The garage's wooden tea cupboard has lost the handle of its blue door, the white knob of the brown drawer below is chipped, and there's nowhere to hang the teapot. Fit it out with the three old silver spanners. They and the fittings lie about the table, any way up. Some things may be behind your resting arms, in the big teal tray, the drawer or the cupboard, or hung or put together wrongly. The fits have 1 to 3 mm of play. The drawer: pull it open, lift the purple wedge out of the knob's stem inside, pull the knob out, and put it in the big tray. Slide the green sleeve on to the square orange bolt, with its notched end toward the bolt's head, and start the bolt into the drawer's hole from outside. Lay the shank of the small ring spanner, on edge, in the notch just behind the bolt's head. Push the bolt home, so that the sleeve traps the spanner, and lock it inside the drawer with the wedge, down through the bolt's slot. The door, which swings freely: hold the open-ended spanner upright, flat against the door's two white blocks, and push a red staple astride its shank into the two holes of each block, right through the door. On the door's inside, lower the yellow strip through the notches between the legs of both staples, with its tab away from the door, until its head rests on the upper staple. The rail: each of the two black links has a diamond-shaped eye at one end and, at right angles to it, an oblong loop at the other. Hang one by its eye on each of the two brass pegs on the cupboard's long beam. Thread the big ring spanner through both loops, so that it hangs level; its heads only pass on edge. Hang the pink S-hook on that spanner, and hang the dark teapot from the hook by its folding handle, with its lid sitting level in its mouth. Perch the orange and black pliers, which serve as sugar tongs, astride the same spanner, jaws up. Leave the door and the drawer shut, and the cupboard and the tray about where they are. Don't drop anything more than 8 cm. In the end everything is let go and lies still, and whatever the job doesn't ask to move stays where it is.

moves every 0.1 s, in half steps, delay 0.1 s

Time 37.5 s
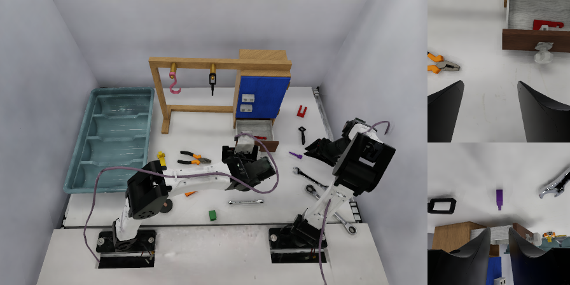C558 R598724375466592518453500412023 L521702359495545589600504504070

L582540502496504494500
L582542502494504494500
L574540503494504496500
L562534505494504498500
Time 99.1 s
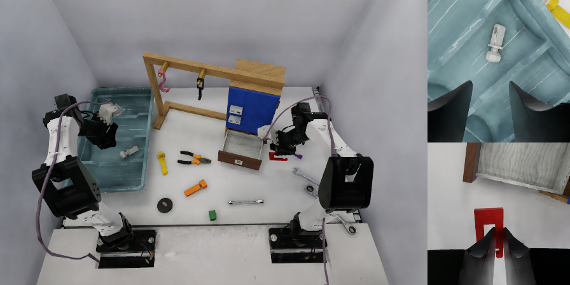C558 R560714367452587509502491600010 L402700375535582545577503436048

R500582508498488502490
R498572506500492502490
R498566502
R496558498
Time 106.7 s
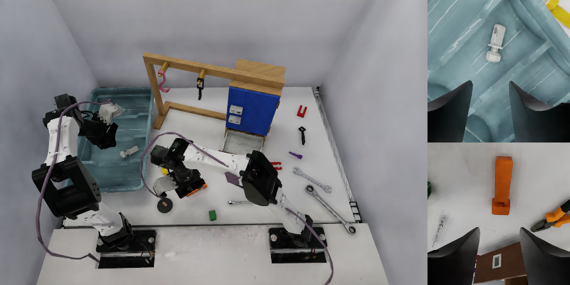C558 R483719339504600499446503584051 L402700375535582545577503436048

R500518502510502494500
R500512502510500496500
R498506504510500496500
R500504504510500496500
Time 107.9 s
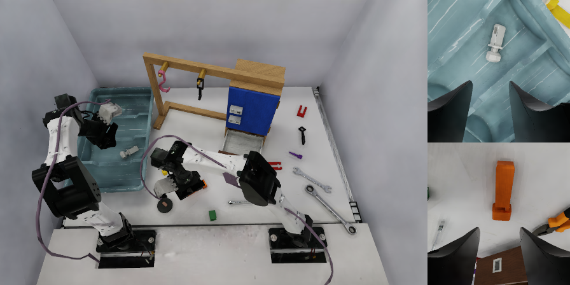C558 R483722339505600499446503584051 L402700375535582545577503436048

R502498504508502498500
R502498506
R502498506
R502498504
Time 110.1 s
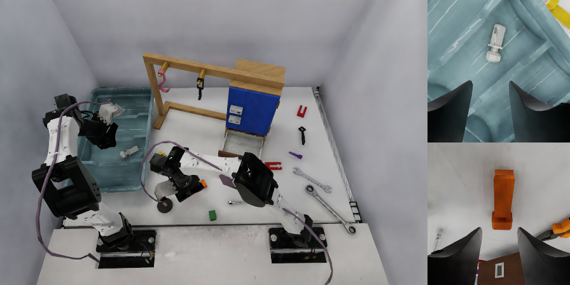C558 R483728339508600502449502586046 L402700375535582545577503436048

R500522506
R500522506
R500520508500504500500
R500516506
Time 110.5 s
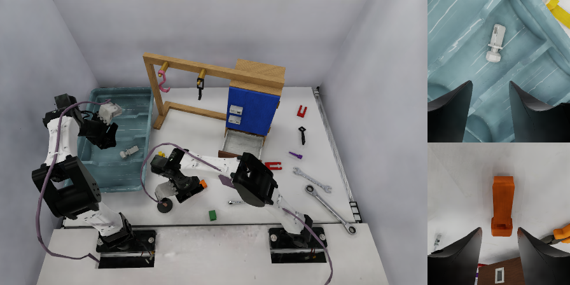C558 R483731339507600503449501586046 L402700375535582545577503436048

R502510506
R502506506
R504502506
R504502506
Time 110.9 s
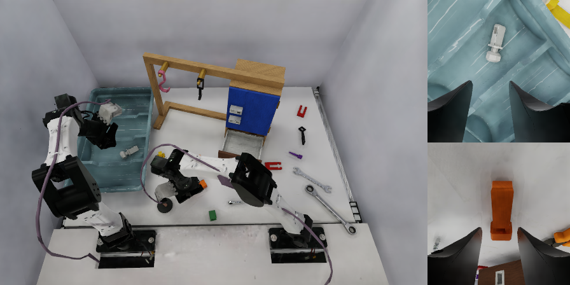C558 R482732339508600503450502586046 L402700375535582545577503436048

R504502506
R504502506
R504502506
R504502504
hold
R502508502
R502514502
R500518502
R500516502
R500516504
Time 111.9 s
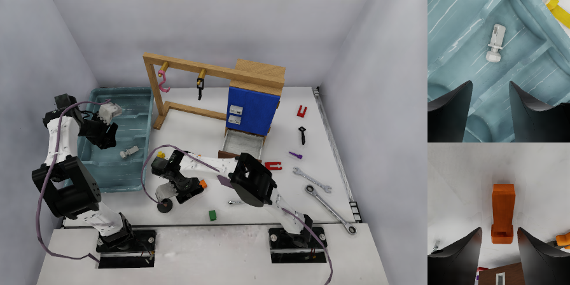C558 R483734339508600502450502587046 L402700375535582545577503436048

R500516502
R500514502
R500510504
R498506504
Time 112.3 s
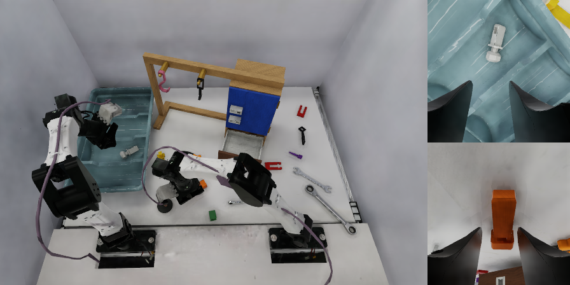C558 R483736339508600502450502587046 L402700375535582545577503436048

R500504502
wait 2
R502502504
R504500508
R504500508
R504500506
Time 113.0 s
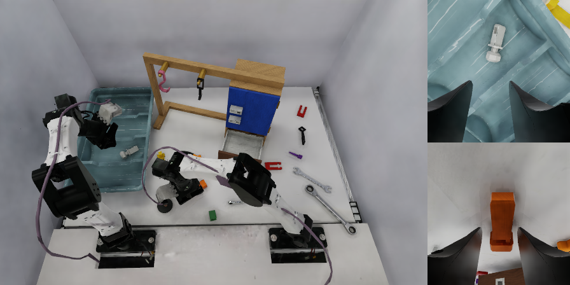C558 R483736339507600503450501587046 L402700375535582545577503436048

R504500504
R502500504
hold
hold
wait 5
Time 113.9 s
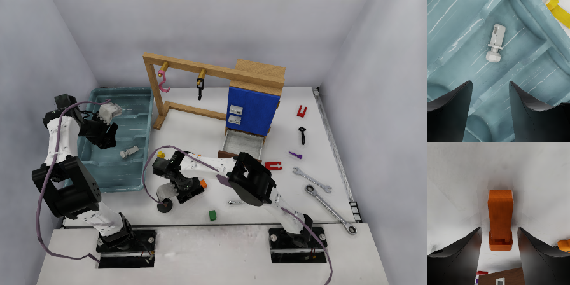C558 R483736340508600502451502587046 L402700375535582545577503436048

hold
R500500500502500500460
R500500500502500500460
R500500500502500500466
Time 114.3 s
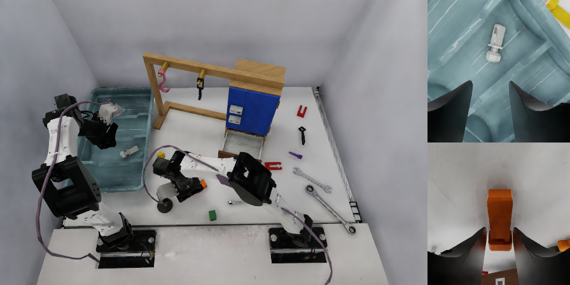C558 R483736340508600503451502587028 L402700375535582545577503436048

R500500498500500500479
R500500498500500500479
R500500498500500500479
R500484498
R500468498
R502444498
R498422500
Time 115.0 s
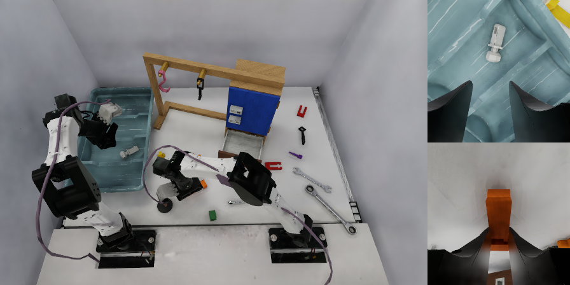C558 R483736340508600502451502587022 L402700375535582545577503436048

R500410502498508508490
R508410504495514512490
R520414505487526521490
R524410507483536529490
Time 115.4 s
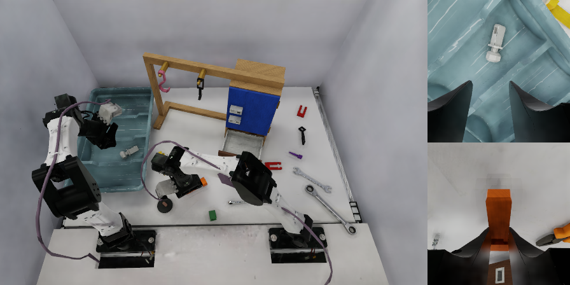C558 R484730341508600501453503588022 L402700375535582545577503436048

R522410505480542535490
R524420499478544537490
R520434493476544537490
R516442489476542537490
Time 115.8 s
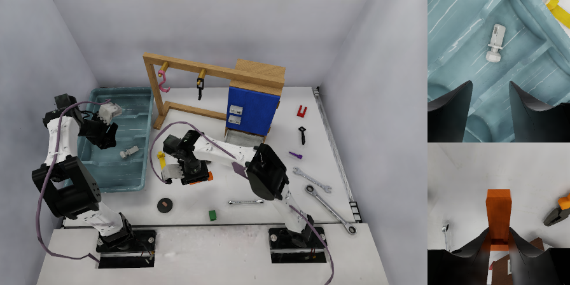C558 R490721344497600493470506595022 L402700375535582545577503436048

R508440492478542539490
R502438496478542541490
R502434498478542543490
R502434498478542543490
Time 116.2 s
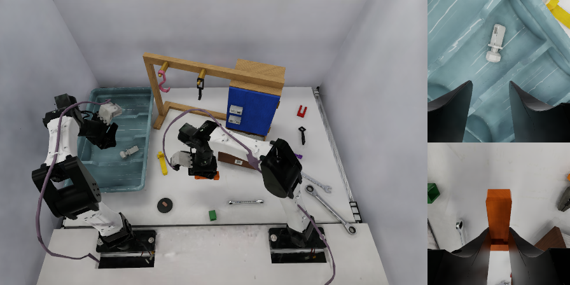C558 R495718345484598486490513599022 L402700375535582545577503436048

R502434498478542543490
R498434498480542543490
R496434498480542545490
R496432498480540545490
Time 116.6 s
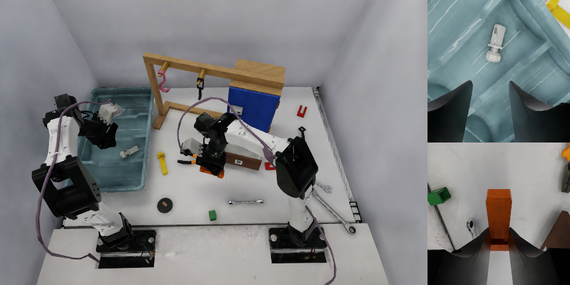C558 R500713347468593482509522597022 L402700375535582545577503436048

R494434498482536543490 L530496491504496494500
R490436498484532541490 L557492483509494488500
R486440499486528537490 L583488474513490483500
R482448495489520533490 L573478487515492485500
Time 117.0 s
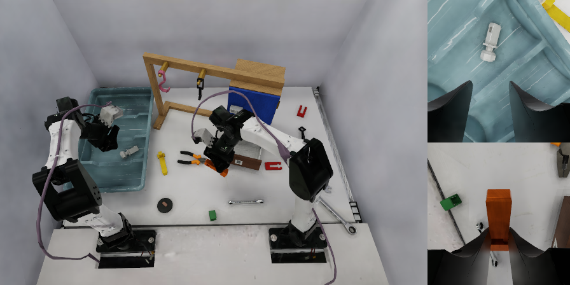C558 R503709349454587483525531592022 L405701371535582545578501438048

R484448497489518533490 L576474496519490483500
R488446497489520533490 L578478498519488479500
R492442500490522535490 L592486490517488475500
R490444500493518530490 L576482494515490479500
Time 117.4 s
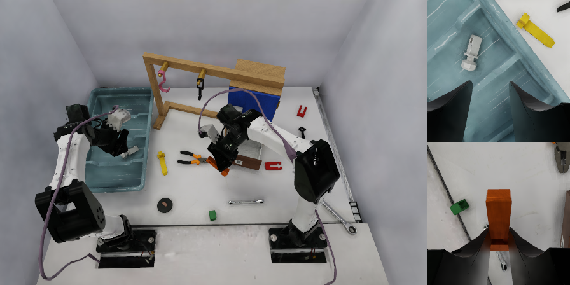C558 R505707349447583484533538587022 L416699367538576552581500441048

R488442501493518532490 L574476501519488479500
R488442499493518532490 L576478500519488477500
R492442498490520535490 L590482492519486475500
R490444500493518530490 L570480499515488481500
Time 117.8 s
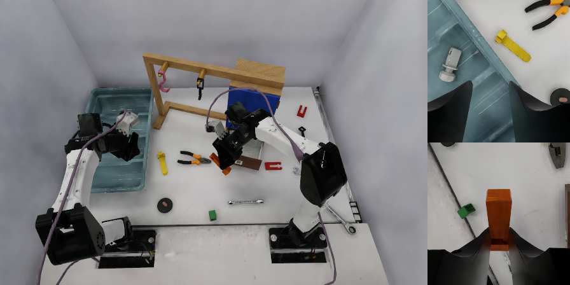C558 R506705350440579486539544581022 L428697363543569558582497443048

R488442503493518532490 L566474503517484481500
R490444500493518532490 L564478505517480483500
R494442500492520534490 L576486496517480481500
R492444502495516532490 L560482499515482485500
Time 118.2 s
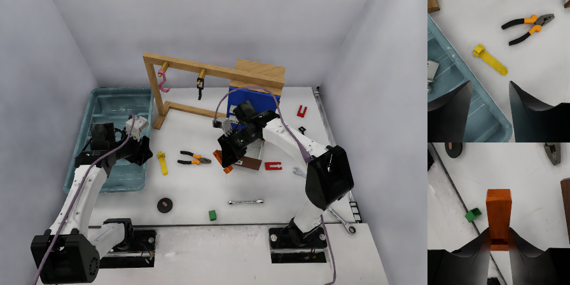C558 R508702351434574490545550574022 L441695360547561563583493445048

R490440502495516532490 L554474507517478483500
R488440503496516534490 L556474509517474481500
R494438504494520534490 L572478503519474479500
R492442502495516532490 L556476503517478481500
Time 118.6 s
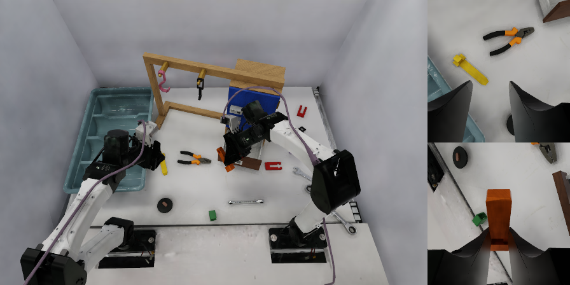C558 R510700352428569495549557566022 L452694356549555568584490447048

R492440504497514532490 L553470512521472481500
R490440502496514534490 L555468513521470479500
R496440504494518534490 L572470505523470477500
R494442502497514530490 L554470507519474479500
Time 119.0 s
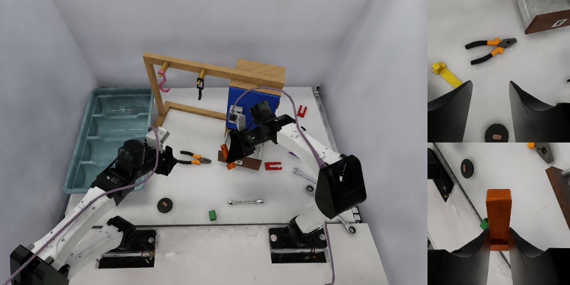C558 R512698353423564500552563557022 L464693352551548572585487449048

R492438502499514532490 L549464514521468477500
R492436502499514532490 L551460516523466475500
R498436504496518534490 L570464507523468473500
R496440506499514530490 L558468507519474475500
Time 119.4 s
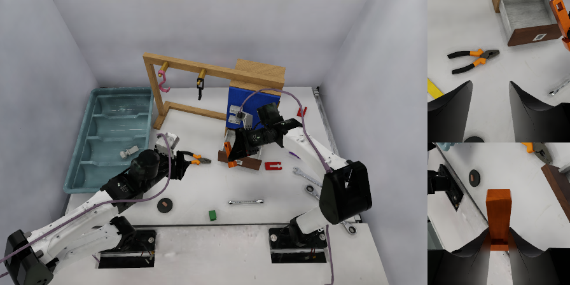C558 R514695354419559506554569549022 L475690348551538577586484452048

R496438506499514530490 L553470512519470475500
R496438504499514532490 L554464509521468473500
R500438504498516534490 L570458501525470469500
R498442502499512530490 L558462501521474471500
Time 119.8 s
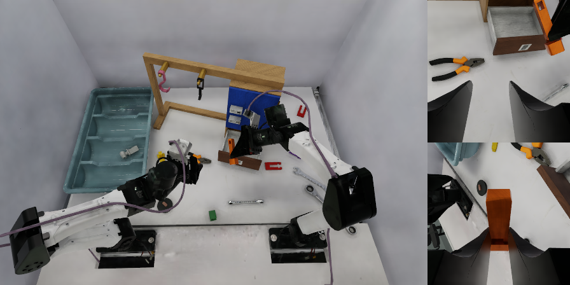C558 R516693356417554513554575539022 L486690346549531582587482455048

R496438504501512530490 L554458505521470469500
R496436504501512530490 L558450503520470467500
R502438504499514530490 L568450499520470465500
R500440504501512528490 L562448497518476467500
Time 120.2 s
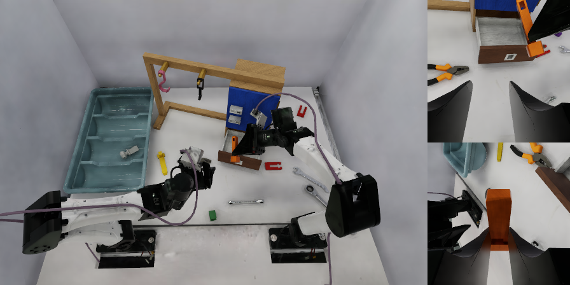C558 R518691357415549520553580529022 L496691343545523586589480458048

R498440502503510526490 L552436502518476465500
R496444500505506526490 L544432504516476463500
R498446500505506524490 L544438500515478467500
R498448500507504522490 L540448498513482473500
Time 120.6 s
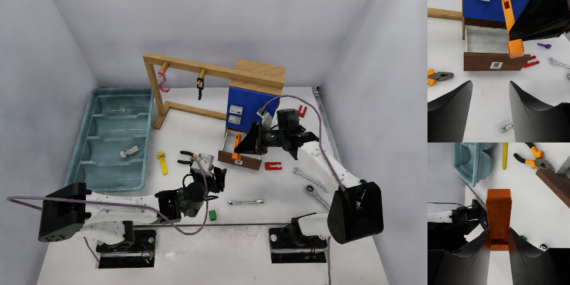C558 R520688358414544526550584521022 L505689341542514590589475462048

R496450498509502520490 L530454501511484475500
R494452496509500518490 L524458501509484480500
R494454496511498518490 L522462501509486482500
R496454496511498516490 L522466499507488486500
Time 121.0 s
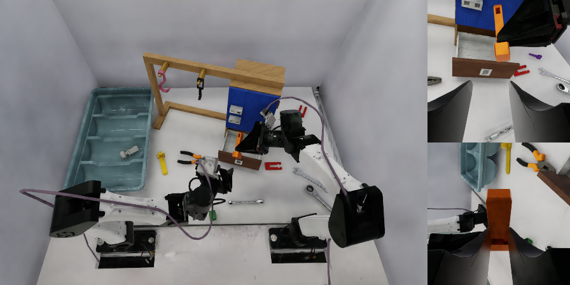C558 R520687359414542529548586516022 L510686340540508591588470464048

R496456496511498516490 L520468499507488486500
R496456496511498516490 L520470497507490488500
R496458494511496516490 L516470497508490490500
R494460494513494513490 L510474500506492492500
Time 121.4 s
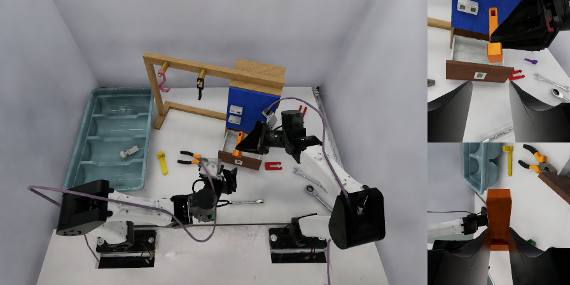C558 R521686359414541531547587514022 L512685339538505592588468465048

R494460494513494513490 L506476502504492492500
R492460492515492511490 L504476502504492492500
R492460492515492511490 L504478502504492494500
R492460492515492511490 L504480502504492494500
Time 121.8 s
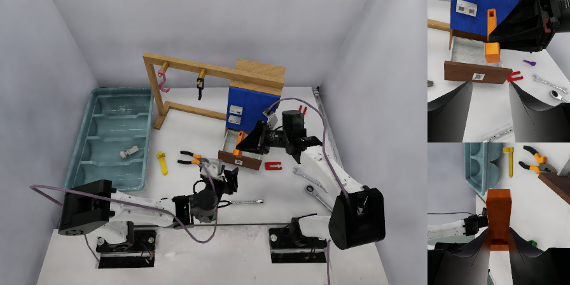C558 R521686360414540532546588513022 L513684339538504593588467466048

R492460492515492511490 L504480502504494494500
R492460492515492511490 L506482502504494494500
R492460492515492511490 L506482500502494496500
R492462492515492511490 L504484500502494496500
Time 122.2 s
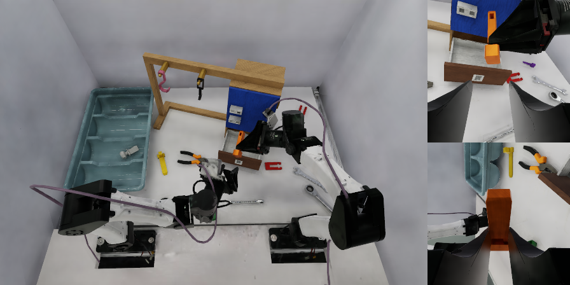C558 R521686360414540532546588513022 L513684339537503593588466466048

R494464492512492509490 L504484500502494496500
R496476494508494508490 L504486500502494496500
R496486496504496504490 L504486500502494496500
R498490498 L504486500502494496500
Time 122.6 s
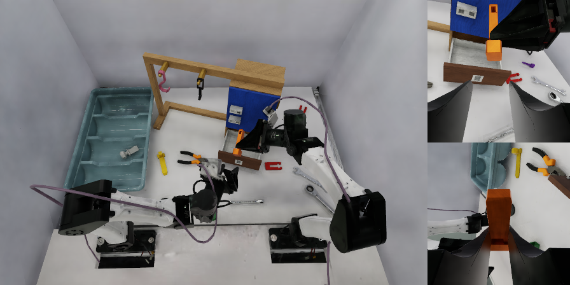C558 R520682359412536532543589518022 L513684339537503593588466466048

R498490498 L504486500502494496500
R498490498 L504486500502494496500
R498490500 L504488500502496498500
R498490498 L502492500
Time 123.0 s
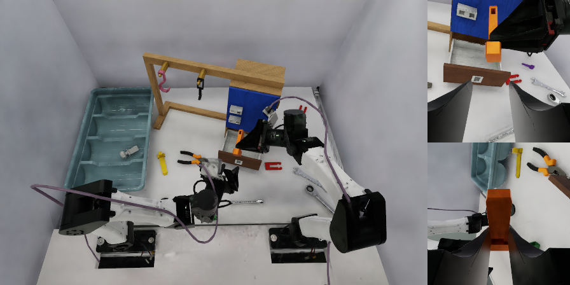C558 R520682359412536531542589518022 L513683339536502593588466467048

R498490498 L500496502
R498490498
R498490498
R498490498
R498490500
R498492500
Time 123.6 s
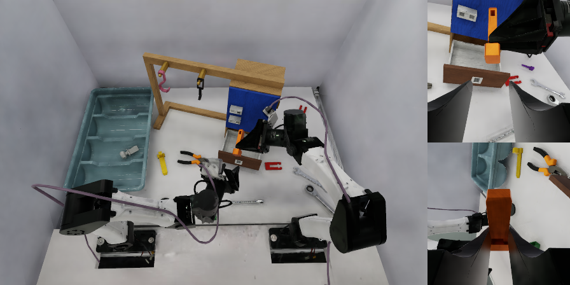C558 R520682359412535531542589518022 L513682339535502594588466467048

R498494500
R500496502
R500496500
R500496500
L505500512498500498495
R500498500 L509498522498500498495
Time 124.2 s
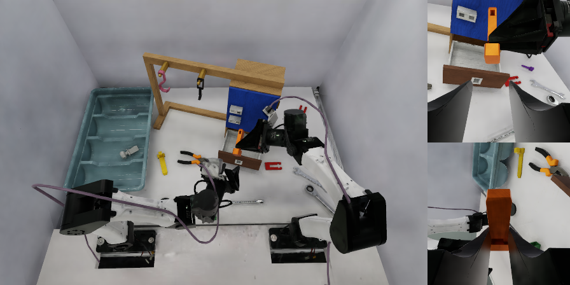C558 R520681358411535531541589519022 L514682340535501594588466467048

R500500500 L513498527
L511502530
L511508524
L513508519496506502500
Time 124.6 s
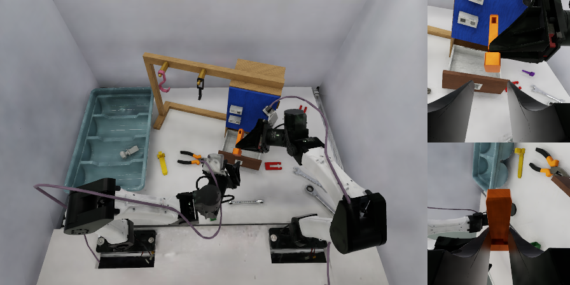C558 R520681358411534531541589520022 L514681343533501594588465470044

L513508517496506502500
L513506519496506500500
L513508517496506502500
L511512512496506502500
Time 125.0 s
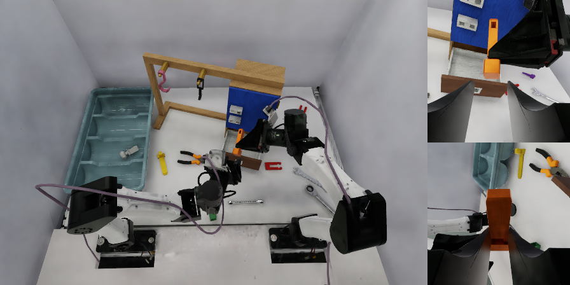C558 R520681359411534531541589520022 L515680346533501594589465470044

L508510506496506502500
L506510502496506500500
L506510502496506500500
L504508502496506500500
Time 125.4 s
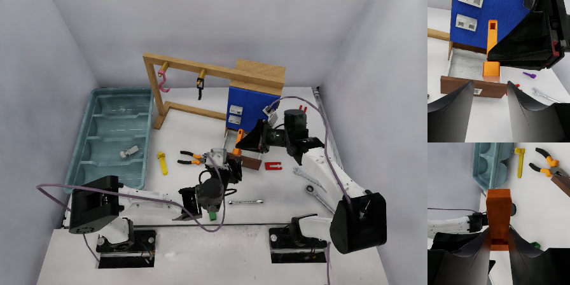C558 R520681358411534531541589520022 L516681347534502594589466469044

L504508502
L504508502
L502508502
L502506502
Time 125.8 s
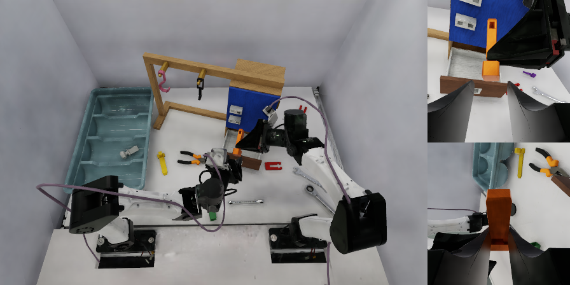C558 R520681358411534531541589520022 L516681347534502594589466469044

L502506502
L502506502
L502506502
L502506502
L502506502
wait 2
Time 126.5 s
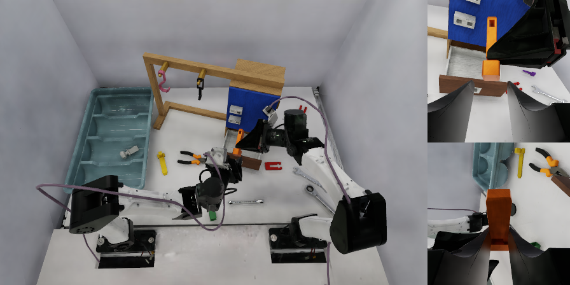C558 R520681358411534531541589520022 L517682347535503594588465468044

hold
hold
L500498506
L503498512
L505498516502498500500
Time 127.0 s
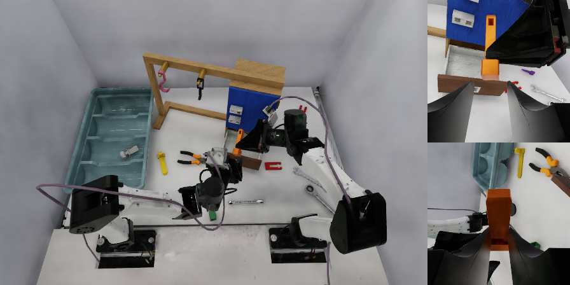C558 R520681358411534531541589520022 L517682347536503593588465467044

L505498512
L509498512
L511498514
L511496514
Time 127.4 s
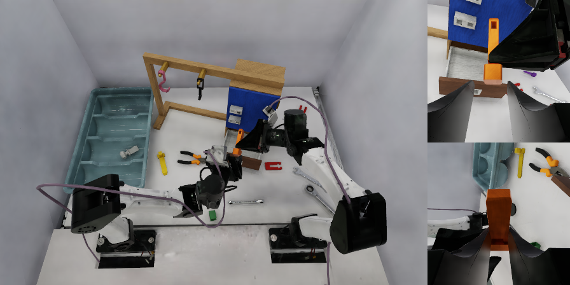C558 R520681358411534531541589520022 L517682349535504594588465468044

L508496510
L506498504
L506496502
L506496502
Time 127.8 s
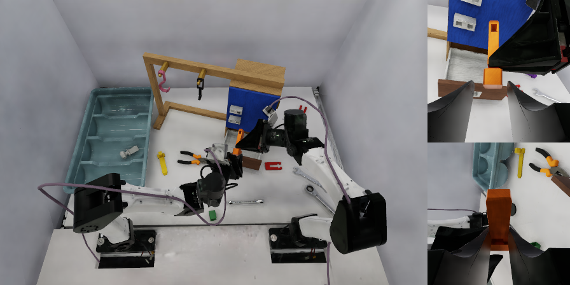C558 R520681358411534531541589520022 L517682351535504594588465468044

L506498502
L506498502
L504496502
L504496502
L504496502
L504496502
L504496502
L504496502
L504496502
L504496502
L504496502
L502496500
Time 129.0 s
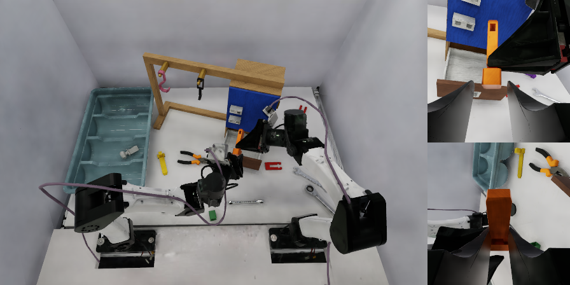C558 R520681358411534531541589520021 L518682351535503594588465468044

hold
hold
hold
hold
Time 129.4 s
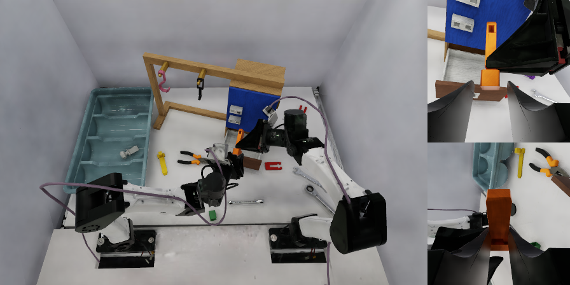C558 R520681358411534531541589520021 L518682351535503594588464468044

L500500500500500502460
L500500500500500502460
L500500500500500500468
L498500500500500500478
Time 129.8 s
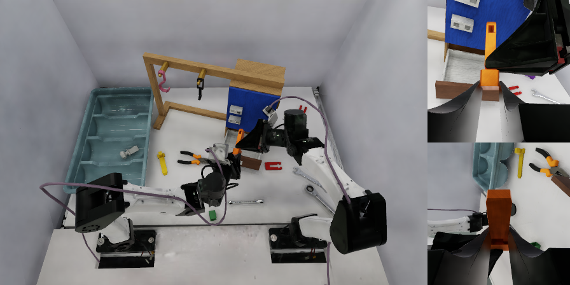C558 R520681358411534531541589520022 L518682351536503593588465468023

L498500500500500500477
L498500500500500500478
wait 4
R500500500498500500515
R500500500498500500515
R500500500498500500514
hold
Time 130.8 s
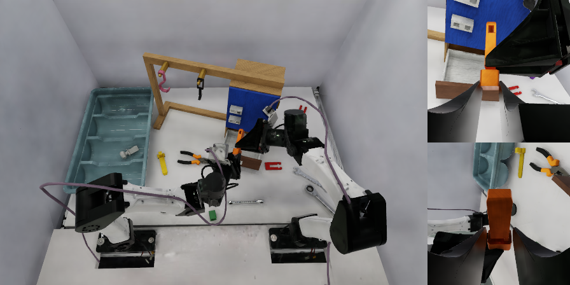C558 R520681358411534531541589520034 L518682351536503593588465468023

hold
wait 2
R520494495
R537488488
R535488486
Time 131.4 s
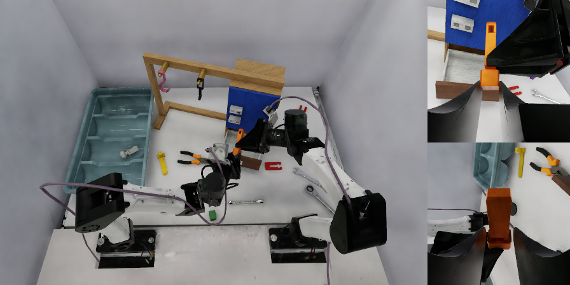C558 R521681358411534531541589518035 L518682351536503593588465468023

R533482480
R527482477504494498500
R527480479504492498500
R527480483504494498500
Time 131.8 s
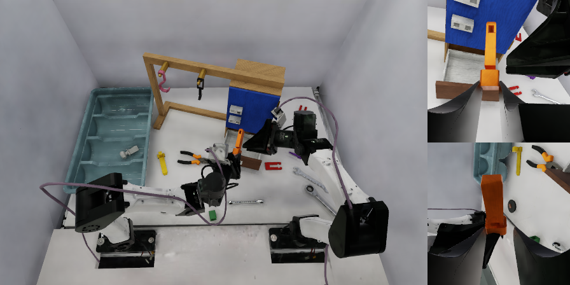C558 R527680357412534533541590516035 L518682351536503593588465468023

R521482483504492498500
R517486481504492498500
R515486481504494498500
R513484483504494500500
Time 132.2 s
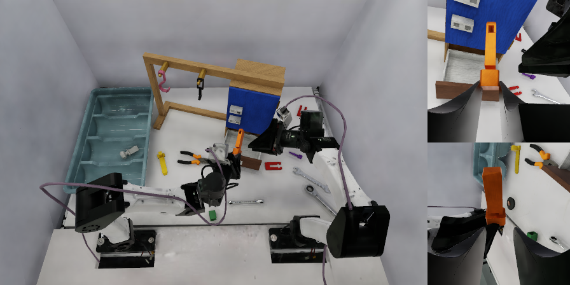C558 R531678356412535533542589516035 L518682351536503593588465468023

R513482485504494500500
R509484488504494500500
R506486490504494500500
R500490492504494500500
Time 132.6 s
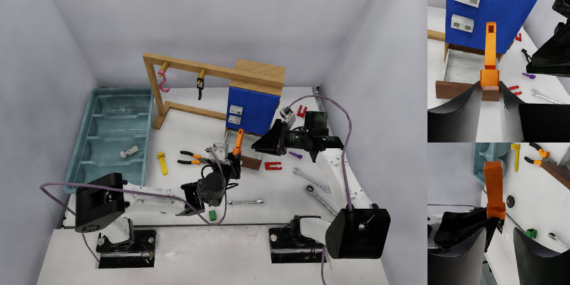C558 R533677355412535533542589517035 L518682351536503593588465468023

R498490494504494500500
R498490496504496500500
R498488496
R498488496
